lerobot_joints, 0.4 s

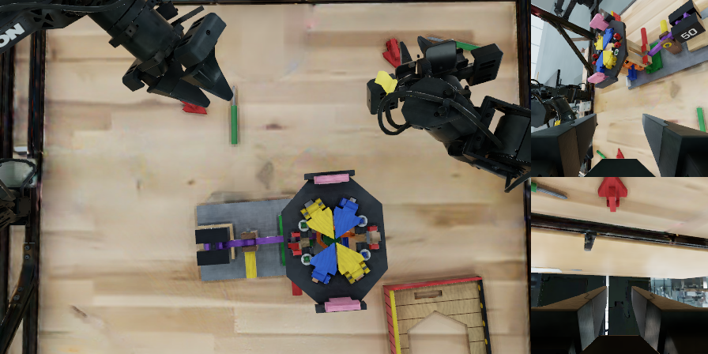R joints -23 79 34 2 43 31, 236 -201 133, 83 23 -50, -27 96 -1, 24. L joints 41 105 94 -66 56 -40, 139 83 248, -55 -64 -54, 0 64 -77, 50. Camera 3 -4 870, 5 3 -100, 0 -100 -3
{"right_j1.pos": -22.9, "right_j2.pos": 78.6, "right_j3.pos": 34.2, "right_j4.pos": 1.8, "right_j5.pos": 42.8, "right_j6.pos": 31.4, "right_grip.pos": 30, "left_j1.pos": 41.2, "left_j2.pos": 105.0, "left_j3.pos": 93.7, "left_j4.pos": -66.3, "left_j5.pos": 55.9, "left_j6.pos": -39.7, "left_grip.pos": 63}

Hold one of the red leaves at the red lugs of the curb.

{"right_j1.pos": -23.1, "right_j2.pos": 93.7, "right_j3.pos": 25.2, "right_j4.pos": 25.9, "right_j5.pos": 42.6, "right_j6.pos": 31.2, "right_grip.pos": 30, "left_j1.pos": 41.2, "left_j2.pos": 105.0, "left_j3.pos": 93.7, "left_j4.pos": -66.3, "left_j5.pos": 55.9, "left_j6.pos": -39.7, "left_grip.pos": 63}
